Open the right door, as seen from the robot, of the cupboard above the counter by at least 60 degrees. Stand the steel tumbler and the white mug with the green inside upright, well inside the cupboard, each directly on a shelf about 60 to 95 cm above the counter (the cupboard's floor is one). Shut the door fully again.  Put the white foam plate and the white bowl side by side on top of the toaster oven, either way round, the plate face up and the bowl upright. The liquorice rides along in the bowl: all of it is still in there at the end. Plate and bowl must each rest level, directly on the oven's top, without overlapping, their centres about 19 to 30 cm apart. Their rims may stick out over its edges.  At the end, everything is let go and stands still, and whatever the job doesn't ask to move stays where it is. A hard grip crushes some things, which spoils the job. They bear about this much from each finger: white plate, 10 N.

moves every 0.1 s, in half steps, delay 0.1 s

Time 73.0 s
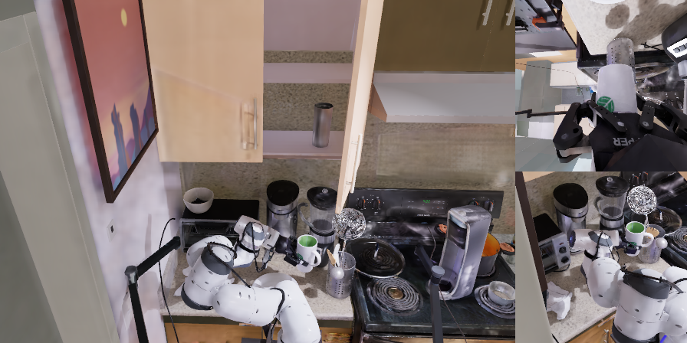C529 R552790583589544489513499599078e458726481

R484376515498440497490
R486376518499440496490
R486372521498440494490
R484366522499440493490
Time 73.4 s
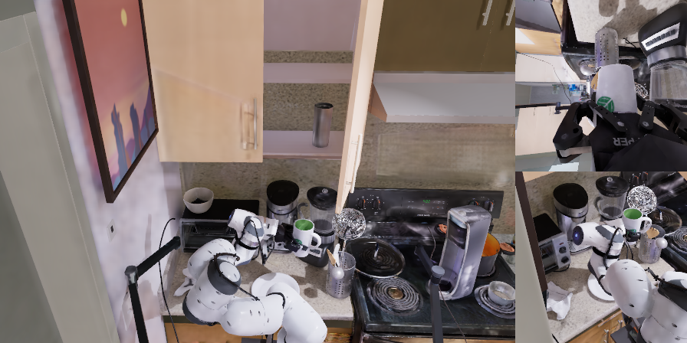C529 R547771587588546515484499599078e464722462

R481362525500440490490
R481360528503440490490
R479362529503440490490
R478364530501440492490
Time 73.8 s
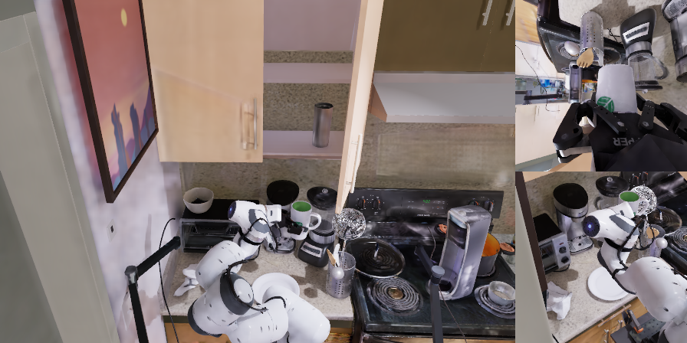C529 R544750592580545540456498590078e472720449

R475366533501440492490
R472366535501440492490
R467368539501440494490
R463366547499440496490
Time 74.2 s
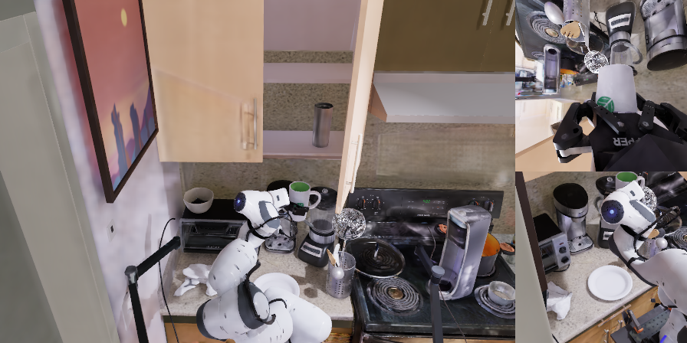C529 R541729596566543562432499574078e482716441

R459366555498440497490
R458368563498438497490
R458368569499438498490
R456368573497438500490
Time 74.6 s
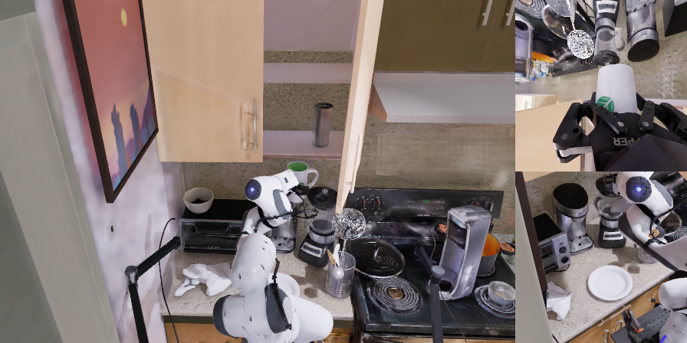C529 R537707601547541578414500552078e498709438

R452368575497438500490
R449364578498436501490
R445362579498436501490
R454404564497454500490
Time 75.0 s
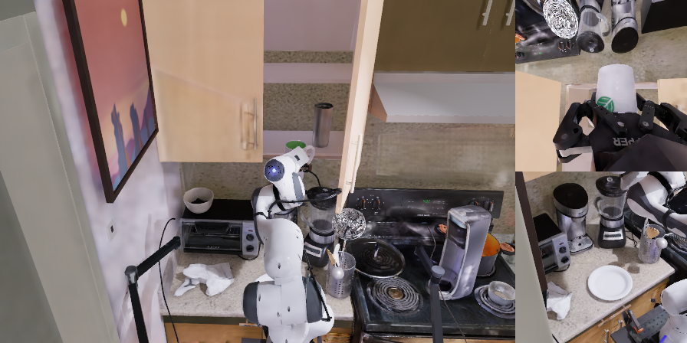C529 R534686607522541589403500525078e516701440

R461448551496472501490
R466484537494486499490
R467502526497492500490
R471504518497494500490
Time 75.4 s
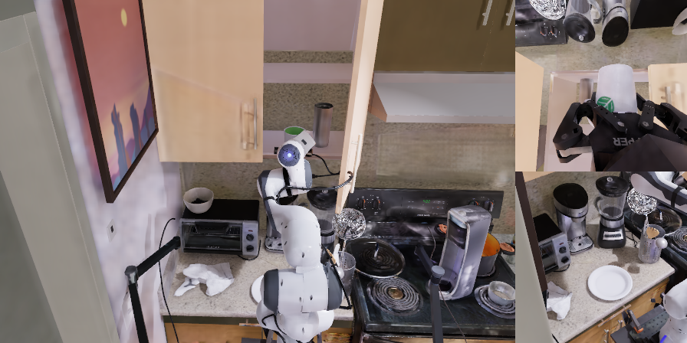C529 R533679612514541590401500515078e525697445

R471504515497494500490
R474500513
R483500511
R492500506
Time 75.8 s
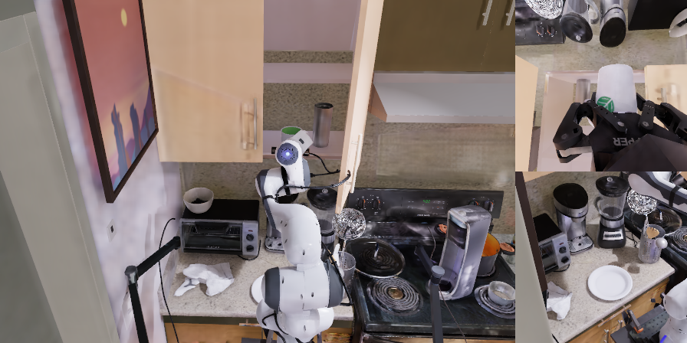C529 R529679613511542590401500513078e526696446

hold
hold
R503500498
R502500496
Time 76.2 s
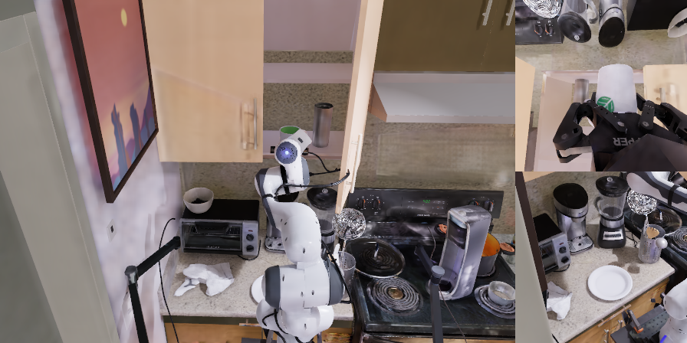C529 R529679614511542590401500512078e526695448

R502500496
R502500496
R502500496
R502500496
R502500496
R502500496
R505502526
R510502558
R514502586
R514500583
R517496596
R517492603
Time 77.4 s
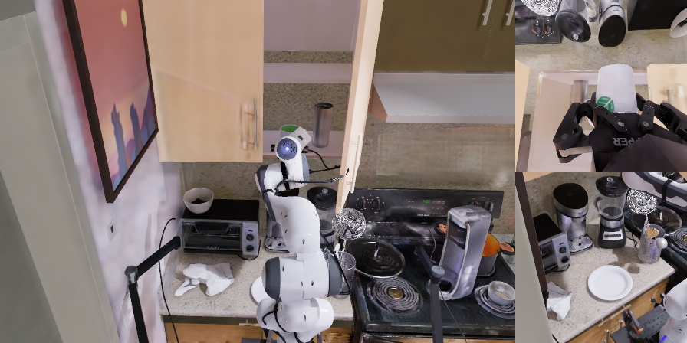C529 R530681622511544589401500512078e526693455

R516490612
R513490591
R514490596
R515490600
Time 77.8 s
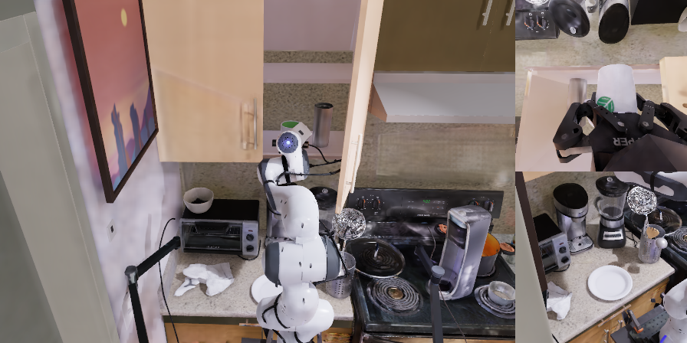C529 R532682634511545589401500513078e526689466

R515488610507500499490
R513490591507500499490
R513492597
R512492600
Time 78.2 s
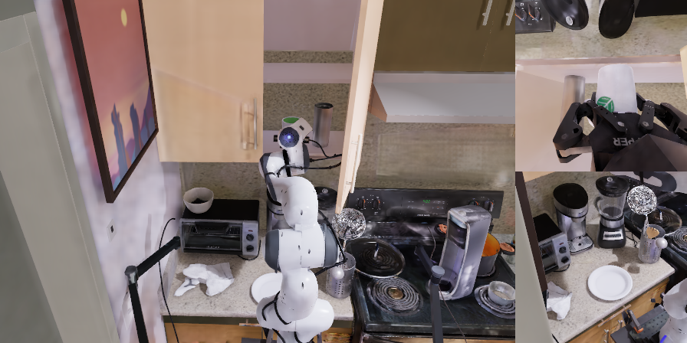C529 R534682645512544589401500513078e527687476

R511490601
R508490591
R507492583
R505492575
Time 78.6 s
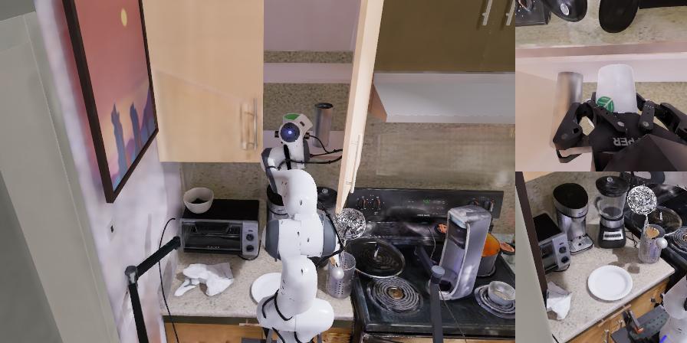C529 R535682656512545589401500513078e527686486

R503492566
R503492556
R502498544
R500502536
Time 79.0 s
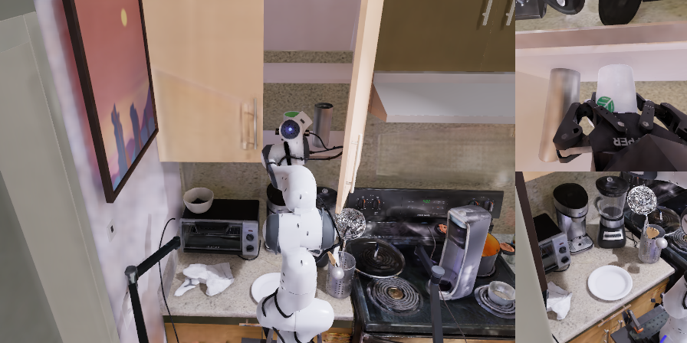C529 R536683662512545589401500513078e528687493

R501506530
R500508526
R499506524
R499506521
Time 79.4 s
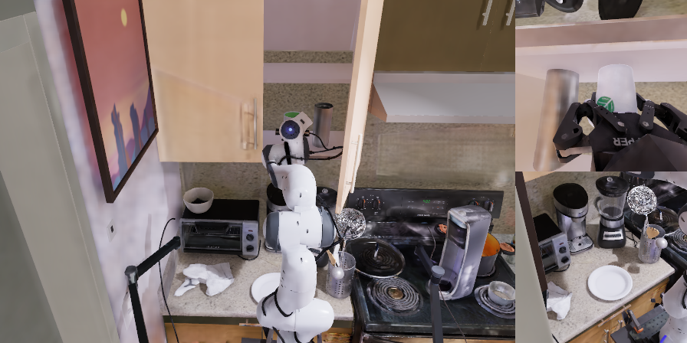C529 R536685664512544589401500513078e528687495

R498508517
R498504514
R498504514
R499504511
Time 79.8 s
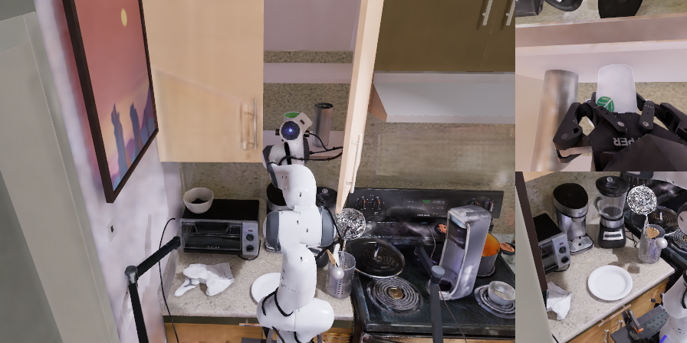C529 R536685665512544589401500513078e528687496

R499504511
R499504511504498499514
R499504511
R497504510
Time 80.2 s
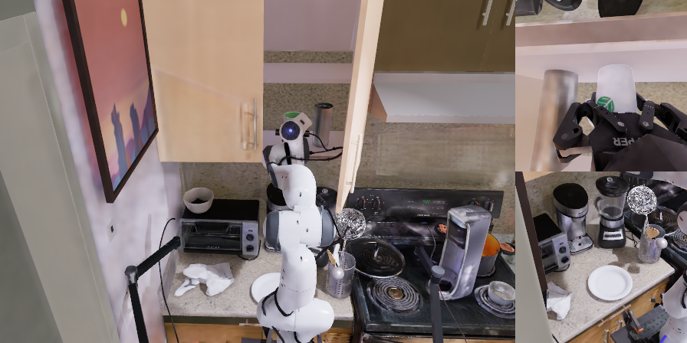C529 R536685666511543590401500513081e528687496

R499508506
R500514503
R500516503
R500514500
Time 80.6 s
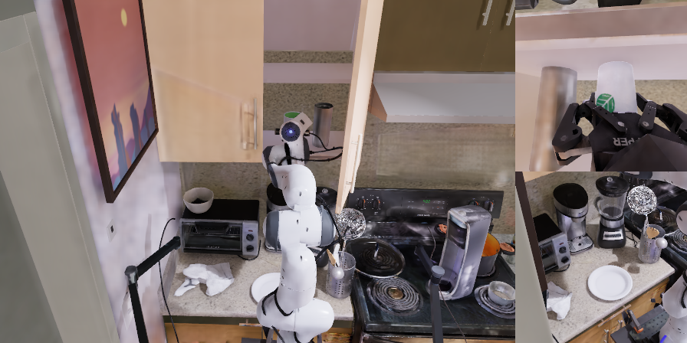C529 R536684667511541590401500512083e528687497

R500512500
R499508498
R500506497
R499504496
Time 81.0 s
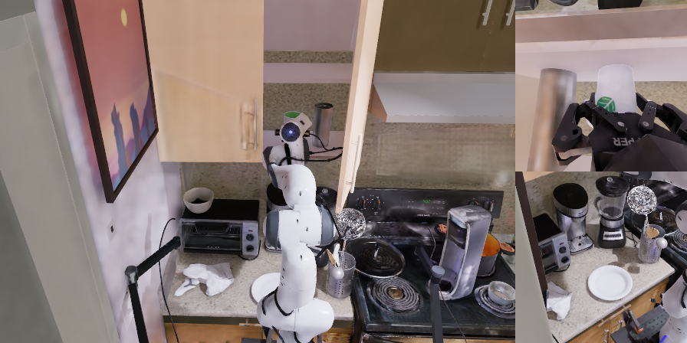C529 R536685667511542590401500512083e528687497

R499502496
R499502496
R499500496
R499500496
R499498496
R499498496
R502498496
R502498496
R502498496
hold
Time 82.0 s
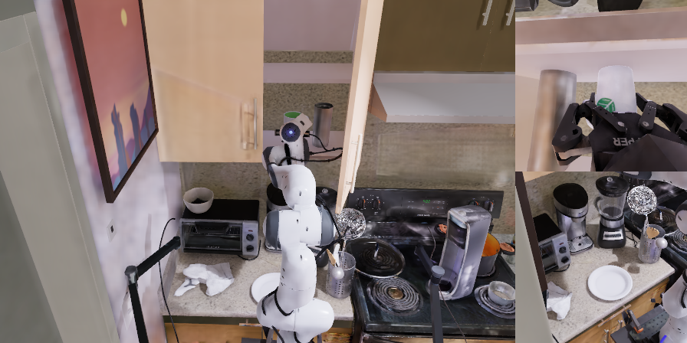C529 R536685667511542590401500512083e528687497

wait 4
R497486477
R494470454
R493456432
R494452418
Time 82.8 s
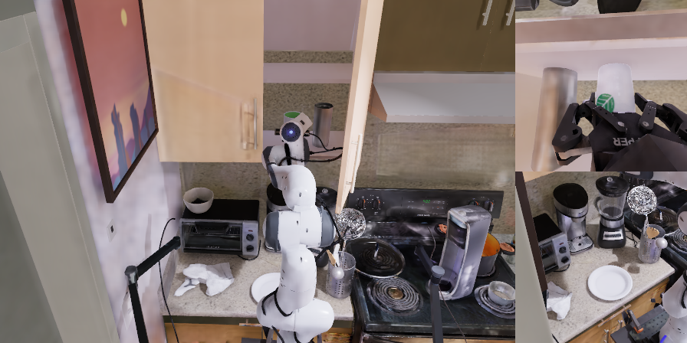C529 R536682663511541591401500512083e527687493

R494448408496502501500
R496448404493504501500
R497442396491504502500
R500436390488506501500
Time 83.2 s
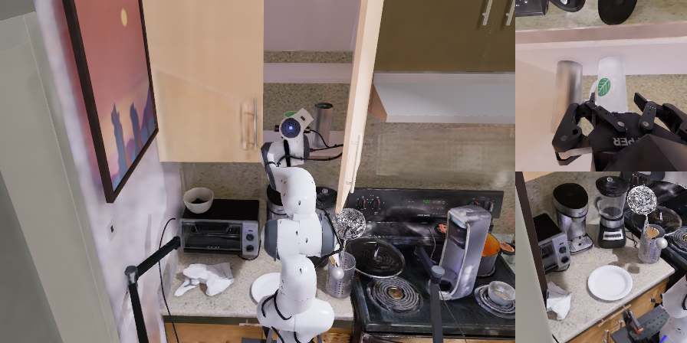C529 R534672650511542590401500513083e526687482

R502430386487506503500
R504426385486508501500
R505420389487508503500
R506416394487508503500
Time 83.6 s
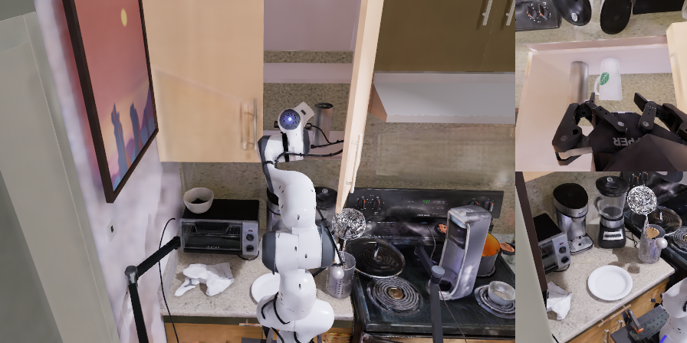C529 R534662631513548587401500515083e524688471

R507438431491506502500e506502485
R510460467494504502500e510500503
R512482499
R514494514
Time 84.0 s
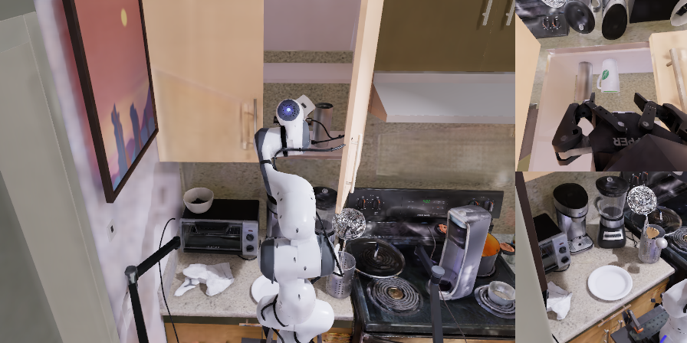C529 R533655621514550585401500517083e524689466

R514494517
R512492516
R510490513
R507490509
